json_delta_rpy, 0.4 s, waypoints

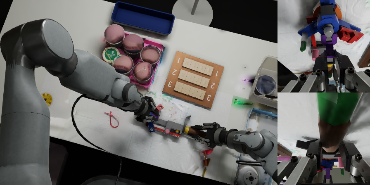R 335 -112 17, 4 71 -71, -100 5 0, 28. L 343 24 72, -3 -50 -86, 100 -6 0, 11. Camera 142 42 1317, 22 6 -97, 26 -97 0

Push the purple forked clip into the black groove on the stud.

{"right": {"position": {"x": -0.2, "y": 0.8, "z": 0.0}, "rotation": {"roll": -0.3, "pitch": 0.1, "yaw": 0.0}, "grip": 0.00}, "left": {"position": {"x": -0.5, "y": 0.2, "z": -3.7}, "rotation": {"roll": 0.4, "pitch": -0.4, "yaw": 0.5}, "grip": 0.00}}
